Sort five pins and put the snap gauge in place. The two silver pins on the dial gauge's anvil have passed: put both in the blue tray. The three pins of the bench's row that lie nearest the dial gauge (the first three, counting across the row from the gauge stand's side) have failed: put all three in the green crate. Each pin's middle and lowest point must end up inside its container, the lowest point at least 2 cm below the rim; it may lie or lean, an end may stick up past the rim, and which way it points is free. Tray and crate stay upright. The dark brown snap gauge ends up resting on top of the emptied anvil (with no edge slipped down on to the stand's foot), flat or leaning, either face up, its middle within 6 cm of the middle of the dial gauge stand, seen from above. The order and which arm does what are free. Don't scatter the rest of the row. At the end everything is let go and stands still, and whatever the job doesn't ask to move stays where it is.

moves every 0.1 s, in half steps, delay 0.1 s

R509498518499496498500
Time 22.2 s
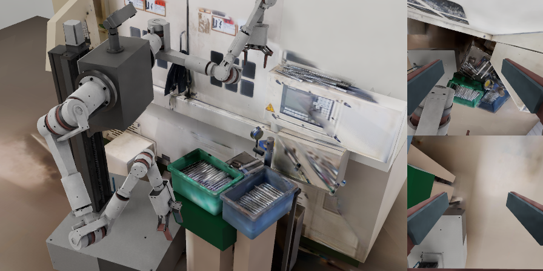C534 R483792525525596492465502406079e417787525 L562723707499600501595501468079e527715679

R518498538501492496500
R532494573499484492488
R544492601498478488488
R551492620497474486481
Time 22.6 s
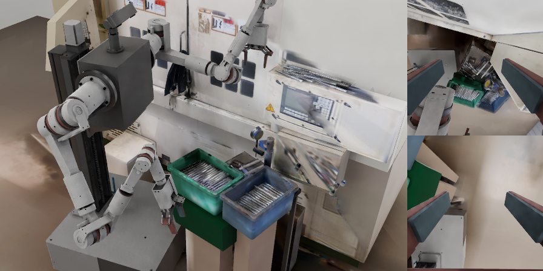C534 R489791538530595494476501403067e421788531 L562723707499600501595501468079e527715679

R553490625497472486489
R554490627499472485484
R554492627499472485490
R554494627498474488484e536498542
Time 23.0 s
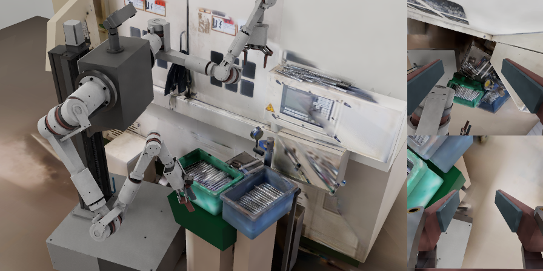C534 R500790565542591499497500400047e428790542 L562723707499600501595501468079e527715679

R554494627498474488489e540494541
R557494624498474488484
R557496624499474490490
R557498624499474492490
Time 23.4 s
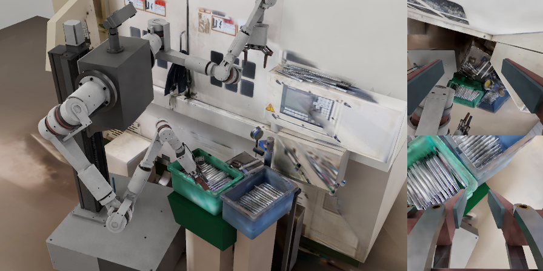C534 R512789592549587506516497401027e436788552 L562723707499600501595501468079e527715679

R557498624500476494495
R561502623499476496500
R562504622499478496500
R565510617502480499500
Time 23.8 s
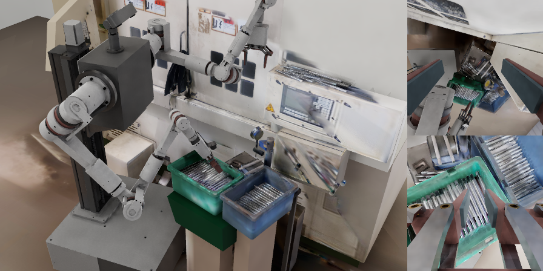C534 R526790617551585514533495406022e444785563 L562723707499600501595501468079e527715679

R568516614503480501500
R568526607503482501500
R563536601503482501500e539470526
R557558584506482498500e520484503
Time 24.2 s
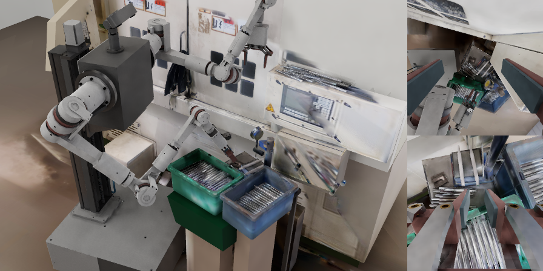C534 R541796640548585522547497412022e451781572 L562723707499600501595501468079e527715679

R555574565506484494500
R541572545507488495500
R530562530508492497500
R517540519
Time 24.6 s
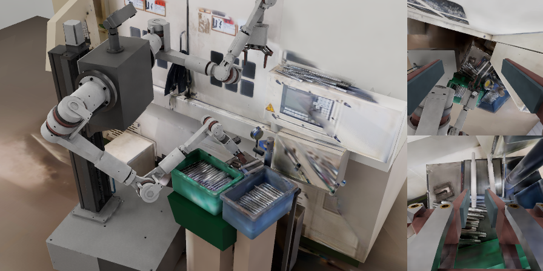C534 R551810652549581532556499417022e452780572 L562723707499600501595501468079e527715679

R510520511e512492487
R506506506e514490485
hold
hold
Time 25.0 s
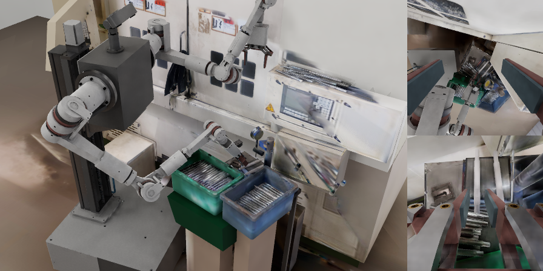C534 R551813653548581532556499417022e453779571 L562723707499600501595501468079e527715679

R501498504
R501498504
hold
R509510507
R515520512
R512522511
R510518509
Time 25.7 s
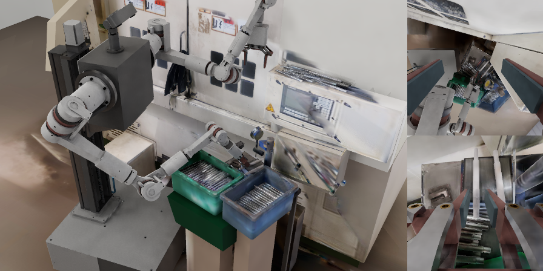C534 R554816654549581532556500417022e453779572 L562723707499600501595501468079e527715679

R508514506e513490489
R506510504e516490484
R504506501500500500494
R502502499500500500494
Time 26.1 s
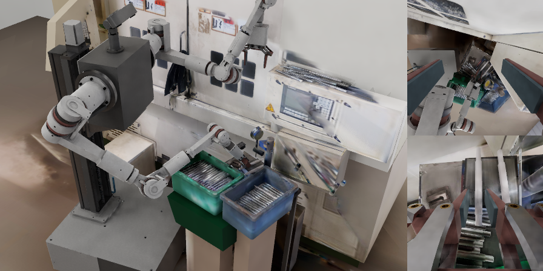C534 R555818656549581533556500417020e455778571 L562723707499600501595501468079e527715679

R502500499500500500481
R500500500500500500484
R492488496500500500491e510492480
R486476490500500500491e511492471
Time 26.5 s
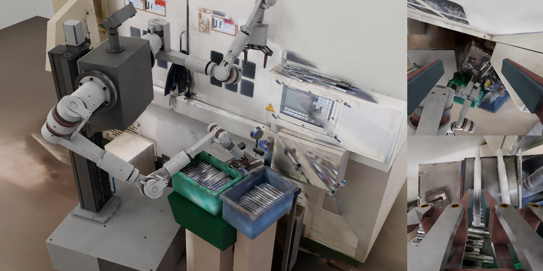C534 R554818655548581533556500417011e455777570 L562723707499600501595501468079e527715679

R486474486499500498491
R485472488
R491484493
R499496498
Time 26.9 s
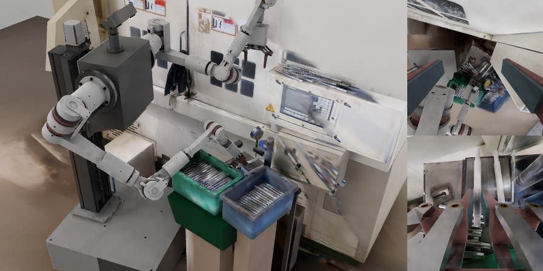C534 R552813653549581532556499417011e456777566 L562723707499600501595501468079e527715679

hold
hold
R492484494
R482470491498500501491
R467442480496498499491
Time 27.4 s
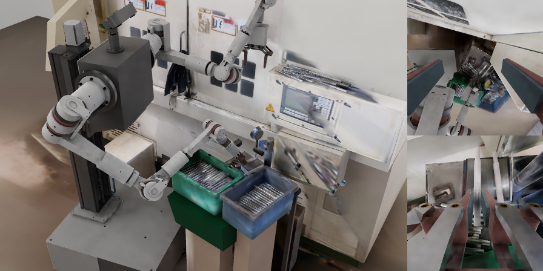C534 R549810652548582532556499417011e456776565 L562723707499600501595501468079e527715679

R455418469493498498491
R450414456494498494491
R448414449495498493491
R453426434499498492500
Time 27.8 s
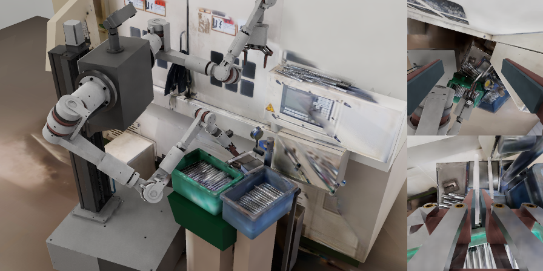C534 R538792643550582529557494418000e457775558 L562723707499600501595501468079e527715679

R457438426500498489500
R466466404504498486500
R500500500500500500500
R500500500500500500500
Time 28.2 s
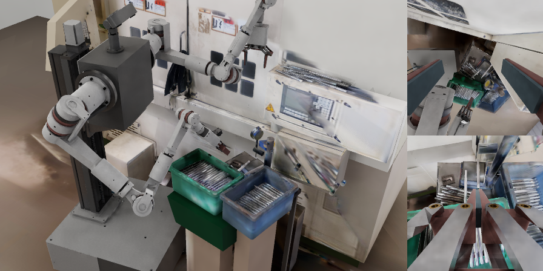C534 R533786630553580528556492418000e453777547 L562723707499600501595501468079e527715679

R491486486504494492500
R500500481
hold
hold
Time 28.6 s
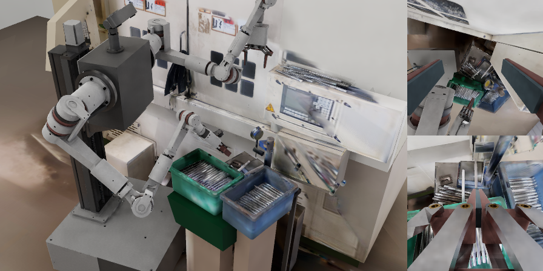C534 R532783629556577531558491419000e453777548 L562723707499600501595501468079e527715679

hold
R503512514498504501523
R508526529497506503523
R519554553496504506521
R532576567498504507506
R542592566502500512500
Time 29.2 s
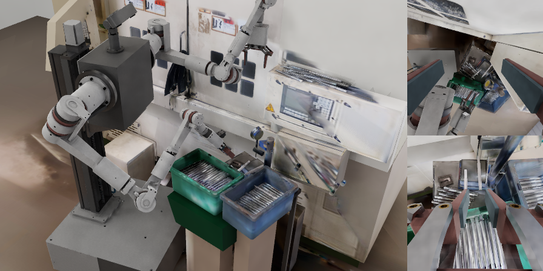C534 R537794639554579528555491417025e454777554 L562723707499600501595501468079e527715679

R549598559505496513500
R541580545506496511500
R531564534505496509500
R522542520
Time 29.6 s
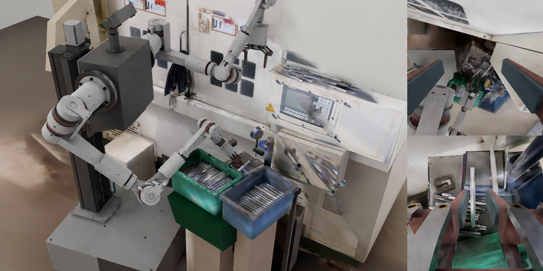C534 R546811650547582533558499419026e454778562 L562723707499600501595501468079e527715679

R510524509
R505510502
hold
hold
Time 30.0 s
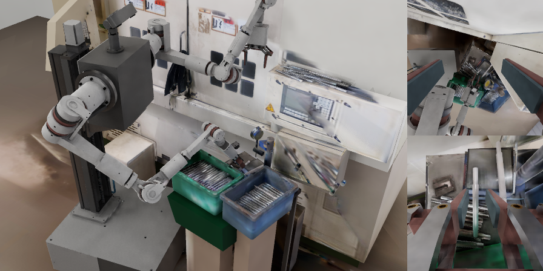C534 R548814651546582533558500419026e455778564 L562723707499600501595501468079e527715679

hold
R505512509
R512524517
R511524513
R510520509
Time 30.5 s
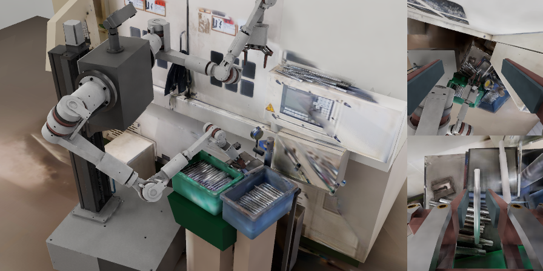C534 R550818653546582533558500419026e455778566 L562723707499600501595501468079e527715679

R506514506
R504510505
R503506503500500500490e509492495
R500502500500500500490e509492490
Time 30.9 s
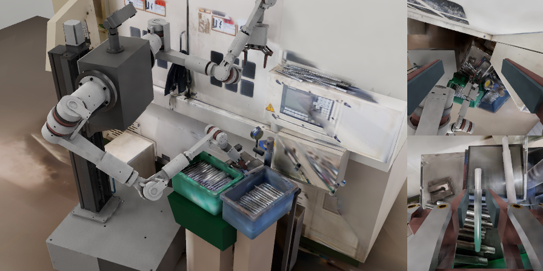C534 R551820654547582533558500419023e455778566 L562723707499600501595501468079e527715679

R501502497497500499478
R501500502500500500484
R498484501500500500491
R497472499500500500490
